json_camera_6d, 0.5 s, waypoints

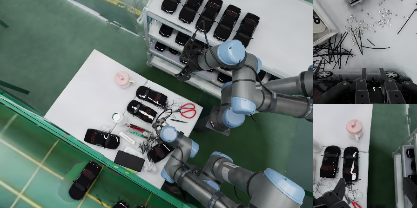R 110 -171 844, -44 -2 90, 41 -89 18, 88. L 58 197 1138, -1 19 98, 82 -56 11, 21. Camera 1212, 0 -19 -98
{"right": {"position": [0.110, -0.171, 0.844], "rotation": [-0.797, -0.451, -0.402, 0.414, -0.892, 0.180], "gripper": 0.088}, "left": {"position": [0.058, 0.197, 1.138], "rotation": [-0.569, -0.809, 0.150, 0.822, -0.558, 0.112], "gripper": 0.021}}

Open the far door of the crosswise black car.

{"right": {"position": [0.110, -0.171, 0.844], "rotation": [-0.797, -0.451, -0.402, 0.414, -0.892, 0.180], "gripper": 0.088}, "left": {"position": [0.058, 0.198, 1.143], "rotation": [-0.561, -0.814, 0.151, 0.827, -0.551, 0.110], "gripper": 0.000}}
